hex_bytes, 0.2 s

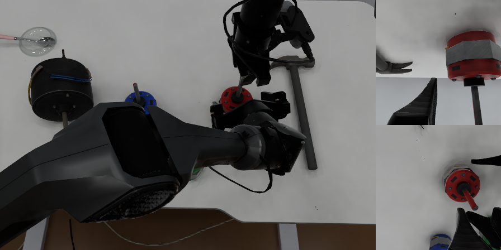R 109 533 387, -1 100 3, 24 3 -97, 34. L 112 616 365, -18 65 74, -97 0 -23, 99. Camera 685, 1 89 45, 100 -1 0

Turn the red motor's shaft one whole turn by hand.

8028098687DE813800A978227FF86A800800800001
